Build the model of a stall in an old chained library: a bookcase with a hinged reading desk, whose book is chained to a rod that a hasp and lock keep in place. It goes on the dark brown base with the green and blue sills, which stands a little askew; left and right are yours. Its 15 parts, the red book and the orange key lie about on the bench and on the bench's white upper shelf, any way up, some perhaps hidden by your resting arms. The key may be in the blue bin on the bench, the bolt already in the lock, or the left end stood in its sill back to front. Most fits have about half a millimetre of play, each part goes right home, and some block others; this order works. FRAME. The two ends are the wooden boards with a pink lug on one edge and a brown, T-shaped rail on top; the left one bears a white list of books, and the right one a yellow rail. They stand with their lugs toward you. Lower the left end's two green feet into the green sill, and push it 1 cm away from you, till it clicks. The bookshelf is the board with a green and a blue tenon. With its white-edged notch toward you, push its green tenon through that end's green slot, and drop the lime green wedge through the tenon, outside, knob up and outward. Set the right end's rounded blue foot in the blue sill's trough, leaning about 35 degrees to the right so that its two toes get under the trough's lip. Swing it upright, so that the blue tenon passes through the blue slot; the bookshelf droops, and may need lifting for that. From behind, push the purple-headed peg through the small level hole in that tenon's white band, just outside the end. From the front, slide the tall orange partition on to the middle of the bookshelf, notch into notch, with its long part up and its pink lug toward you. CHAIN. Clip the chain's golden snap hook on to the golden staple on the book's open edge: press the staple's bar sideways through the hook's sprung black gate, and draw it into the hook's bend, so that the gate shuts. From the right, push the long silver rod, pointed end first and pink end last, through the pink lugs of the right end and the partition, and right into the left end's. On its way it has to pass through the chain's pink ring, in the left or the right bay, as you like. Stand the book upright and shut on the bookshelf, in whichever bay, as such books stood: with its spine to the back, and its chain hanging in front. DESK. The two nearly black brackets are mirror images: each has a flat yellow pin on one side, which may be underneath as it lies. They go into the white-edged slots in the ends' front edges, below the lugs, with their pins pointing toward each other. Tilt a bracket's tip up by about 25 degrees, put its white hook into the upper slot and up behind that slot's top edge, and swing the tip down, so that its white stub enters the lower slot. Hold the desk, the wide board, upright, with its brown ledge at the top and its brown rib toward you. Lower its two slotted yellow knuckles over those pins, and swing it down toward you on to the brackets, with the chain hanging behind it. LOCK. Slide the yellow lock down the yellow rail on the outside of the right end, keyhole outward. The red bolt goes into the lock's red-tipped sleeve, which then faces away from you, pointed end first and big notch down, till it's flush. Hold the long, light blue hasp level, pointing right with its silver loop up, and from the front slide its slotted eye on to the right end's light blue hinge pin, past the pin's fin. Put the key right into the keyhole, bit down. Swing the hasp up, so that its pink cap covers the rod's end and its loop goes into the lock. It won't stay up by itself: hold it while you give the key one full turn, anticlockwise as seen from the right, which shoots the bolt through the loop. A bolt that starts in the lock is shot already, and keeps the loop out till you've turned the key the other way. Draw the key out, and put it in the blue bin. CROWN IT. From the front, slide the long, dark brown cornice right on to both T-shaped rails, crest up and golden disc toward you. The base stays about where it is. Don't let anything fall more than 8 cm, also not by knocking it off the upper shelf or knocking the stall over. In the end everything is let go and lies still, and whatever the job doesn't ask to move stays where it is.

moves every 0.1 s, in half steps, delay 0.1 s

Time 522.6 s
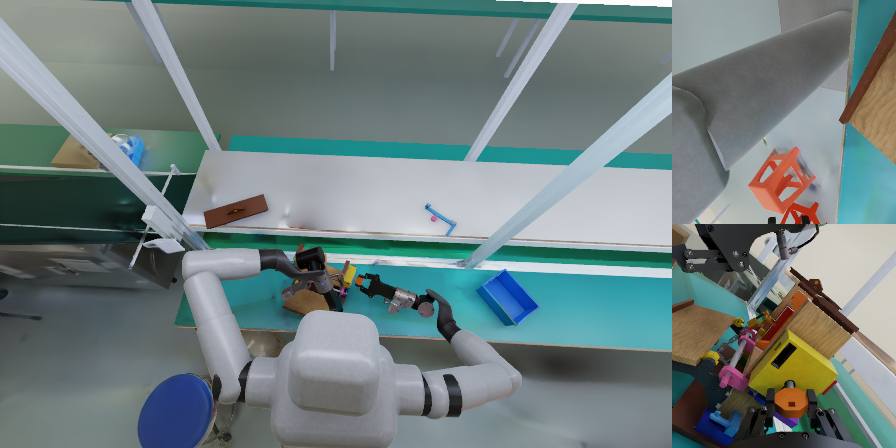C561 R522765340407498537532445577030e614724257 L506755298538570440513560579024e409682319

R502500498389496542490e512474519
R502500496387496544490
R502500496389496544490
R502500496397498541490
R502500498413498534490
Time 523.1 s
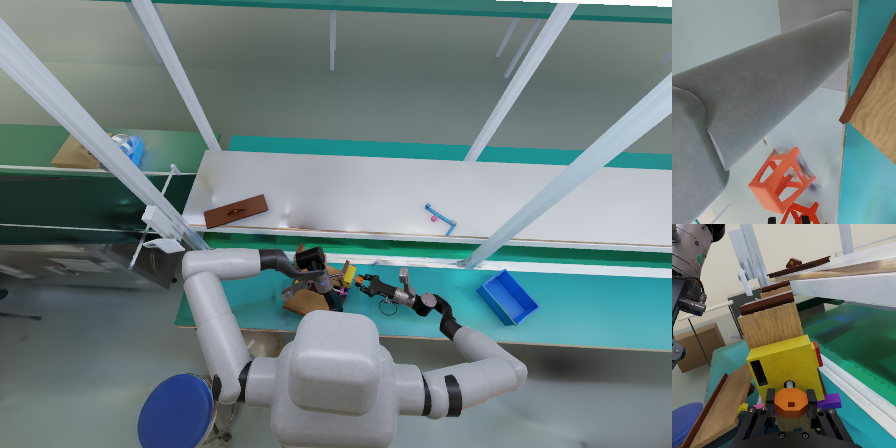C561 R522765340407498536533538586030e616720260 L506755298538570440513560579024e409682319

R502500498416498531490
R500500500416498531490
R500500500416498531490
R500500500416498531490
R502500500418498531490
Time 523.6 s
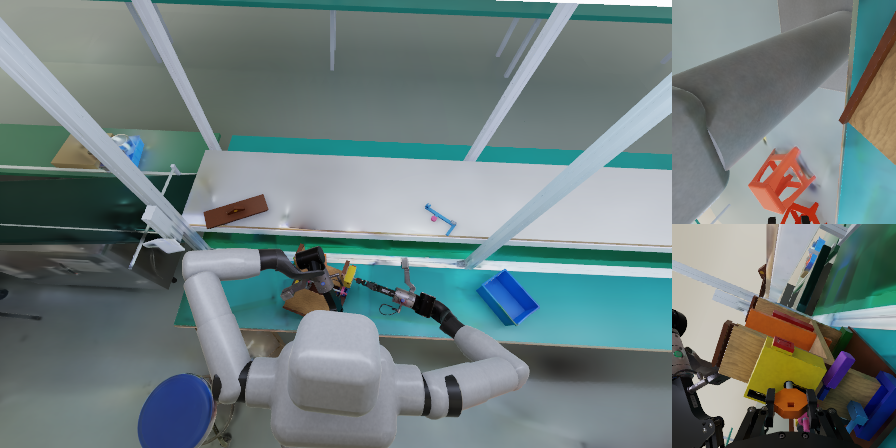C561 R522765340407498536509596528030e616718261 L506755298538570440513560579024e409682319

R502500500455498518490
R502500500490500503490
hold
hold
hold
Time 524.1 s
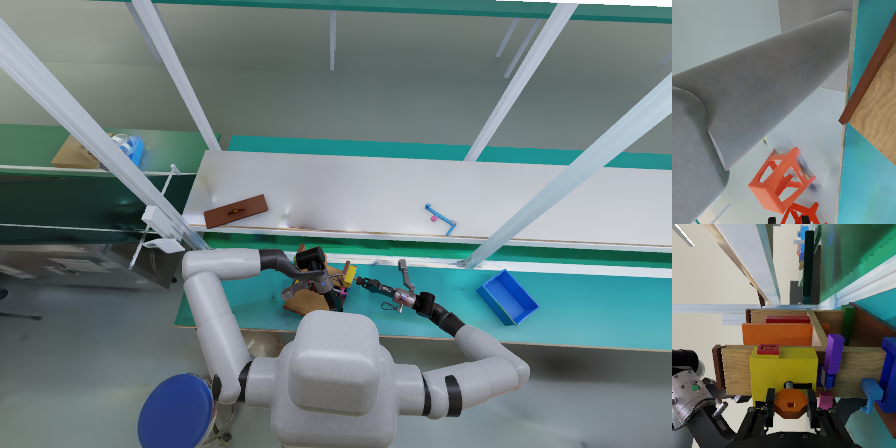C561 R522765340407499536499600500030e617718261 L506755298538570440513560579024e409682319

hold
R500500500500500500519
R500500500500500500519
R500500500500500500516
hold
hold
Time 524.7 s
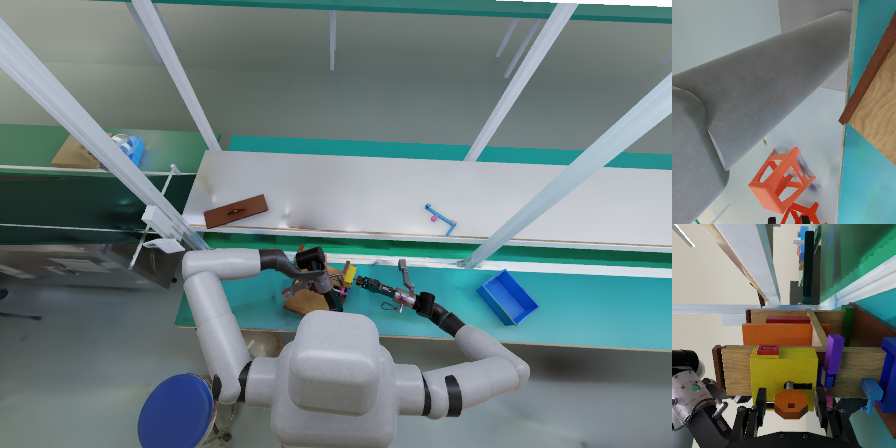C561 R522765340407499536499600500047e617718261 L506755298538570440513560579024e409682319

hold
R510500495
R521500492
R527504488
R529504487
R525504488
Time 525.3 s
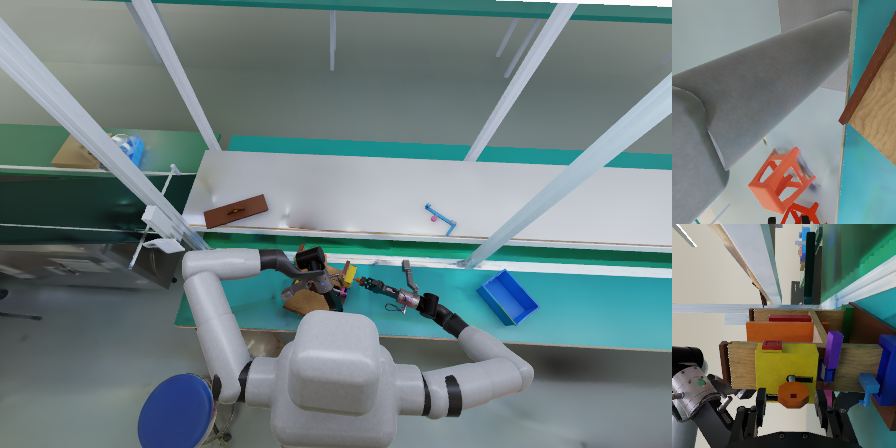C561 R526764338407498536498600501047e618716260 L506755298538570440513560579024e409682319

R507508483498494500500
R490512477496488500500
R482512477496486500500
R482508479496486502500
R487504487498492502500
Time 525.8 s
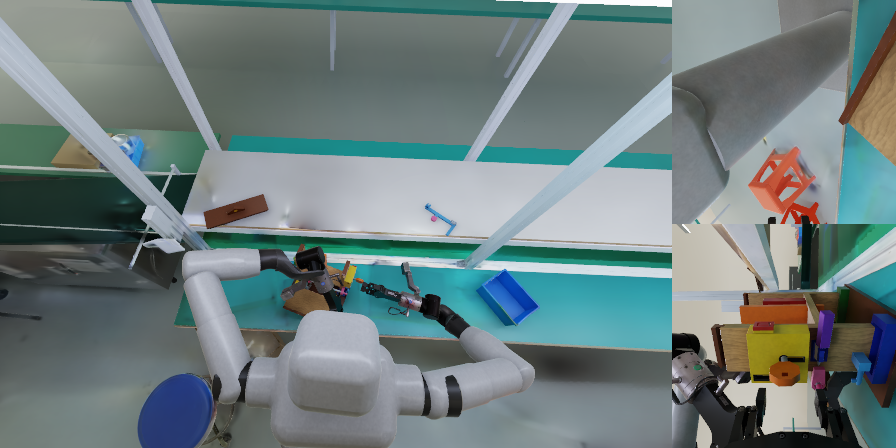C561 R526766333404499529498600498047e618716260 L506755298538570440513560579024e409682319

R487506487498492500500
R482508479496488502500
R480506480496486502500
R482508481498488502500
R485506485498490502500
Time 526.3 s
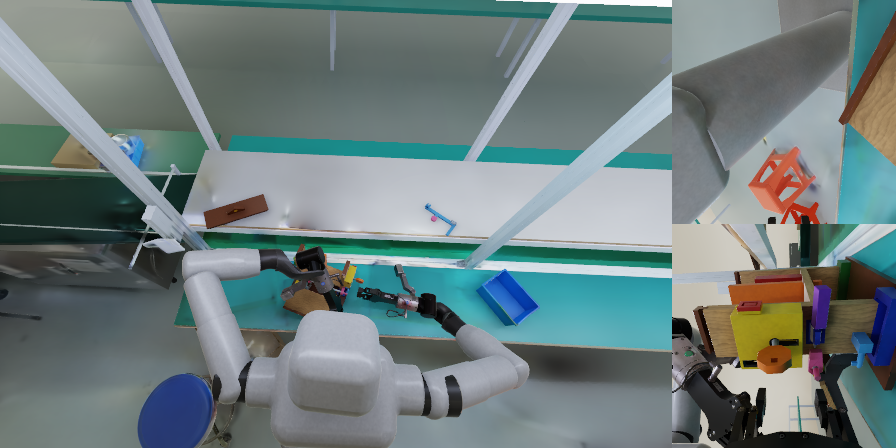C561 R523768329402498519497600495047e616718262 L506755298538570440513560579024e409682319

R491504491498494500500
R488500497
R484500497500498500500
R482500498
R482500500498496500500
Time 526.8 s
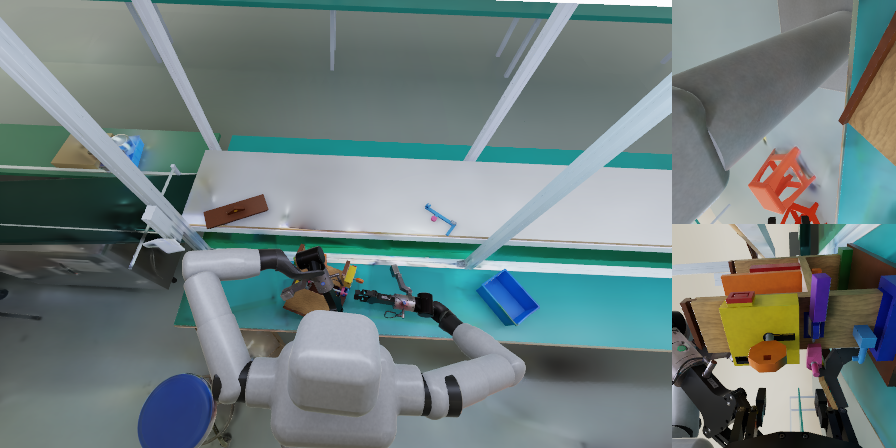C561 R520769327401498516497600494047e615720263 L506755298538570440513560579024e409682319

R484500499
R486498499
R488500499
R488500499
R488500499
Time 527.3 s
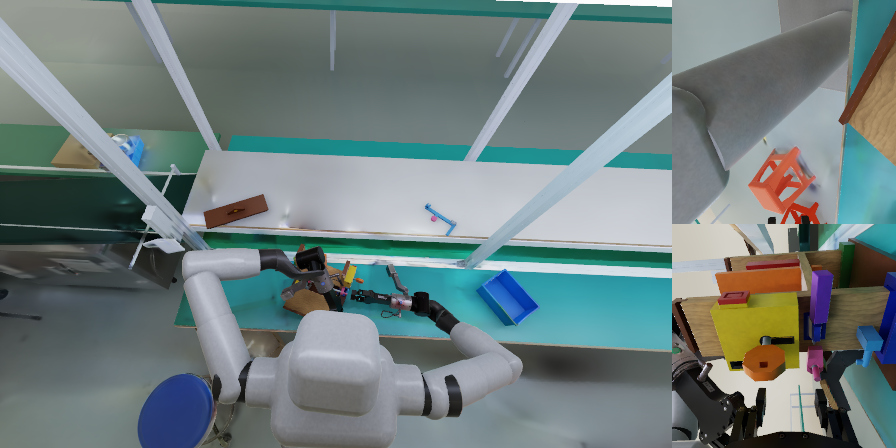C561 R516769327401498514497600493047e614721264 L506755298538570440513560579024e409682319

R488500497500498502500
R492500499
R494500501
R494500501
R492500501
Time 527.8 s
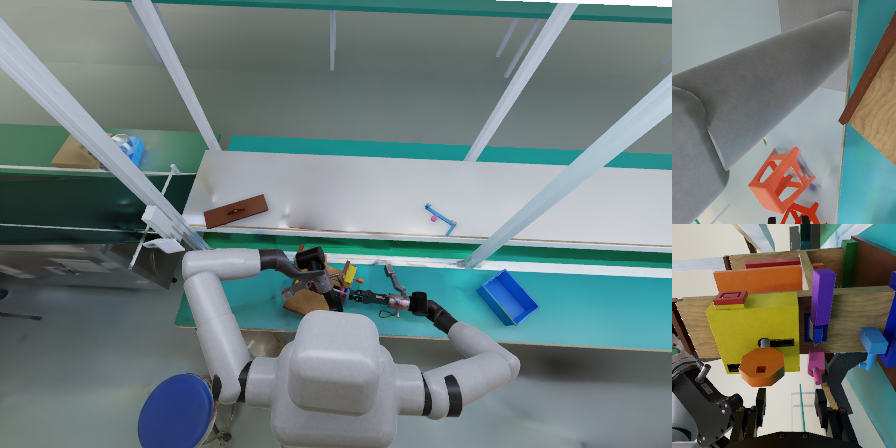C561 R515769327401498514497600493047e613722265 L506755298538570440513560579024e409682319

R492498503
R492498503
R494498503
R494498503
R492498503
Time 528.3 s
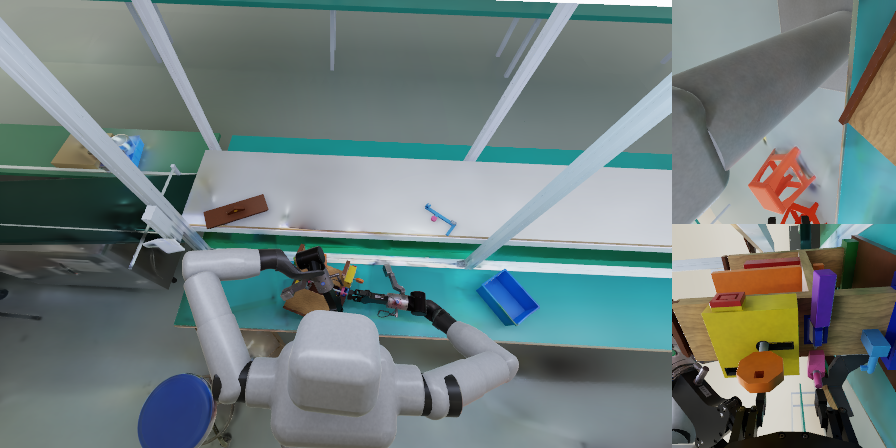C561 R513769327401498514497600493047e613722265 L506755298538570440513560579024e409682319

R492500503
R492498503
R492498505
R494498505
R496498502
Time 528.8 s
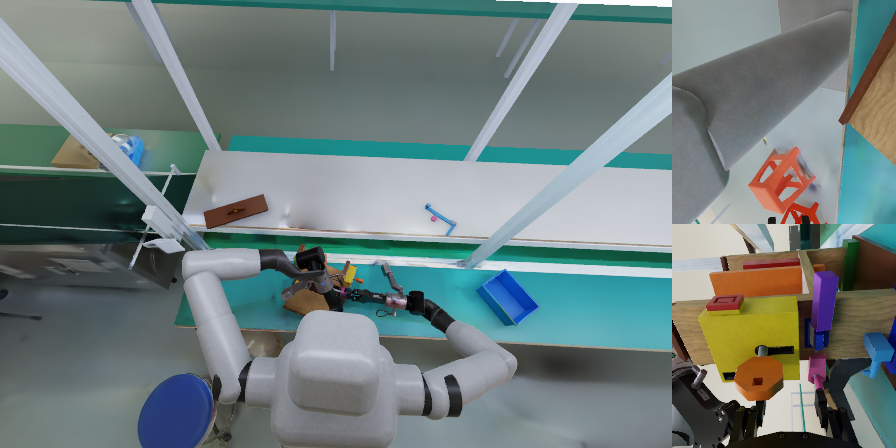C561 R512769327401498513497600493047e612723265 L506755298538570440513560579024e409682319

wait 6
R504500500e502498500
R512500497e504494496
R514500495e506494495
R510504495e504496496
R503504494
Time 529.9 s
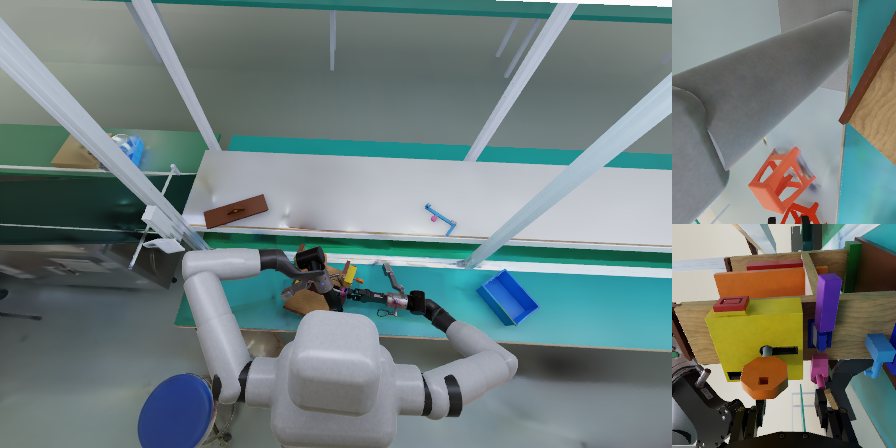C561 R513769328401497514496600493047e613722265 L506755298538570440513560579024e409682319

R502502496
R502502496
R504502498
R504502498
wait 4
R516500497e504494498
R544502494e511484491
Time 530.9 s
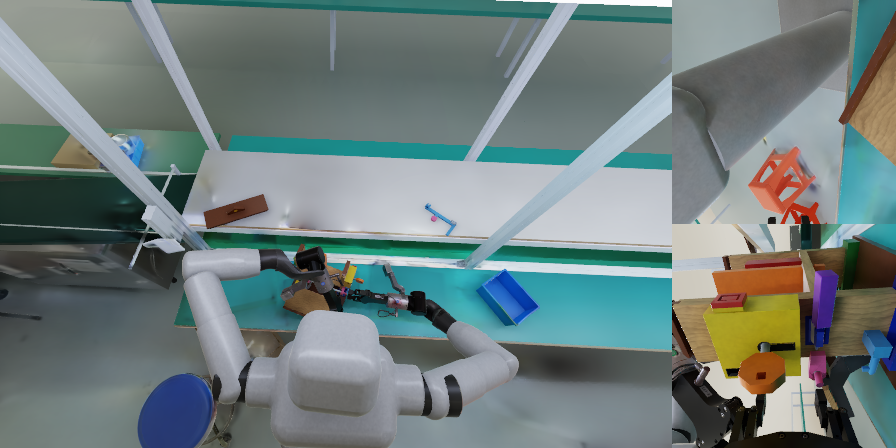C561 R514769327401497513496600493047e613722265 L506755298538570440513560579024e409682319

R552506494e513482491
R528506498e507490493
R506504497
hold
hold
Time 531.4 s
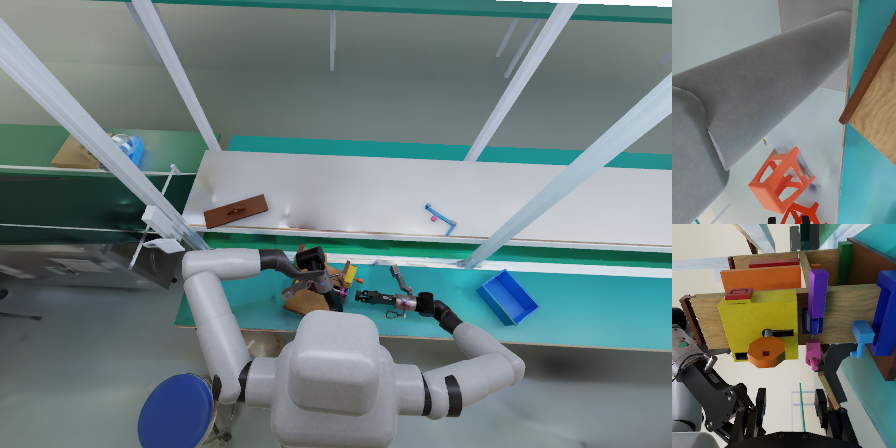C561 R521769326401498514497600493047e615720263 L506755298538570440513560579024e409682319

hold
R498498500e500500498
R496494498502498498500e501500494
R494488495503496494500e505498486
R494482495507496489500e506496477
R495478494511496487500e508494473
R497476492513496485500e509492469
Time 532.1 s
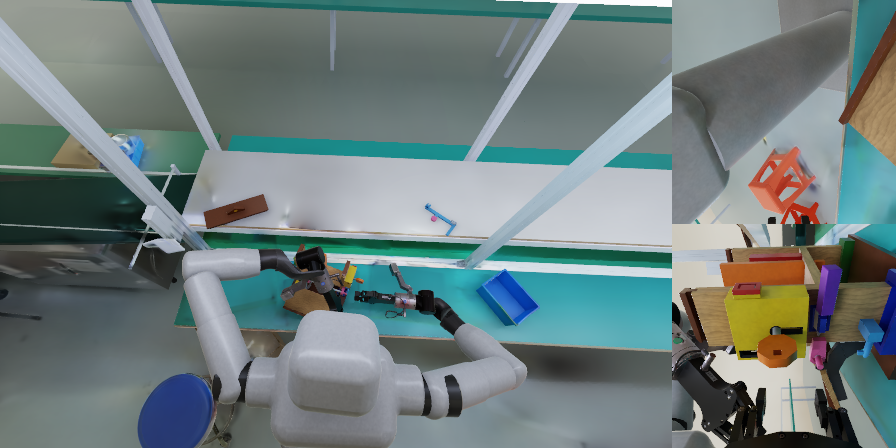C561 R520767325401503511503600497047e616719260 L506755298538570440513560579024e409682319

R501476492516496479500e511490465
R507476493518496474500e511488463
R514476495520494472500e511486463
R520480494523494468500e511484465
R526480498525496464500e511480465
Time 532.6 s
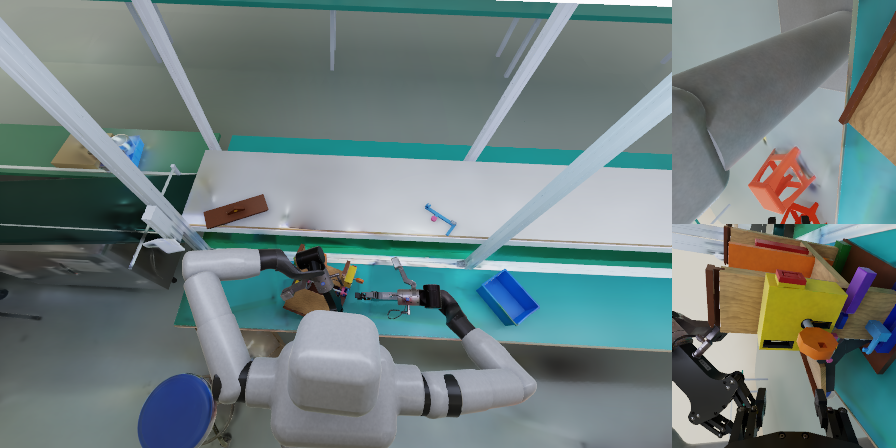C561 R521762324404525508526596514047e618717252 L506755298538570440513560579024e409682319

R530484497523496464500e511478467
R532486499523498464500e510480473
R534488501523498466500e508480475
R530488501519496470500e506482481
R526490504516498473500e505484488
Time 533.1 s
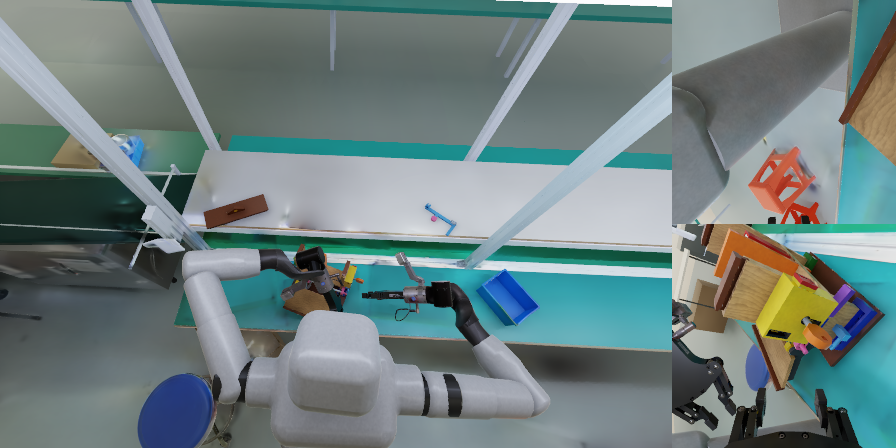C561 R530759324416553514554577533047e621712245 L506755298538570440513560579024e409682319

R520492504514500479500e505488490
R512494501507500489500e503492492
R506498497e502498498
hold
hold
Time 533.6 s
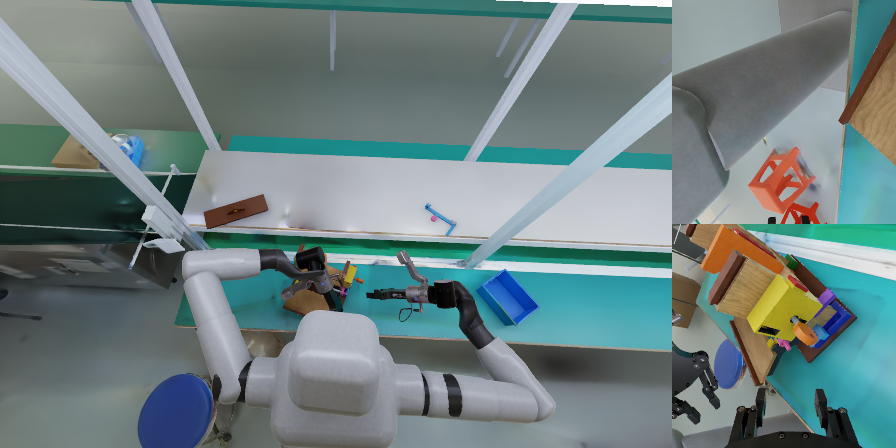C561 R534757325423562518563567539047e621710243 L506755298538570440513560579024e409682319

hold
hold
R500502504502500498500e498504500
R504510518507504493500e494516499
R507516534515508491500e488530495
R512520551521512486500e479544494
